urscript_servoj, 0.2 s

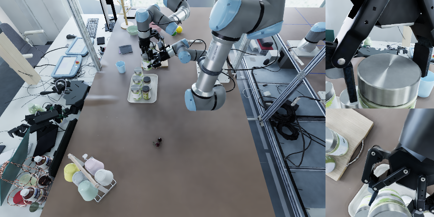R joints 36 -14 66 -104 113 206, 527 115 236, 0 -1 -100, -60 80 -1, 80. L joints -16 -127 -99 -86 -36 -93, 524 118 179, 88 20 -42, 22 -97 0, 66. Camera 363 1110 1018, 3 -57 -82, -100 -4 -1
servoj([0.6229, -0.2440, 1.1579, -1.8201, 1.9788, 3.5925]) # right
rq_move(22) # right
servoj([-0.2879, -2.2129, -1.7239, -1.5034, -0.6264, -1.6270]) # left
rq_move(64) # left

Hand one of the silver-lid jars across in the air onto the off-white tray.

servoj([0.6364, -0.2286, 1.1840, -1.8625, 1.9873, 3.5817]) # right
rq_move(23) # right
servoj([-0.2862, -2.2363, -1.6975, -1.4485, -0.6280, -1.6874]) # left
rq_move(180) # left
